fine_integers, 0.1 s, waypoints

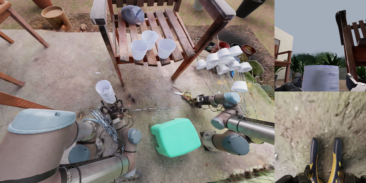R 338 -427 15, 18 25 -95, -80 60 0, 56. L 336 326 263, 88 35 31, 38 -93 -2, 88. Camera 136 154 844, 38 -4 -93, -5 -100 3
33804,-42706,1471,-12823,25507,2066,5575,33598,32605,26333,-16444,-3008,-22700,8760

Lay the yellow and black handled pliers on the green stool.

33657,-42776,2600,-12624,25590,2070,1518,33699,32615,26336,-16325,-2949,-22807,8760
